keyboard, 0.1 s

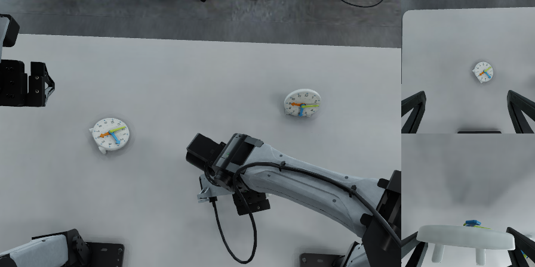R 111 728 157, 26 96 13, -21 -7 98, 92. L -311 477 273, 1 89 46, 100 1 -5, 98. Camera 798, 0 93 36, 100 0 0

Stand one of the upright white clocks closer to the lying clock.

R> a8 r1 w8 i1 e1 j4 x41
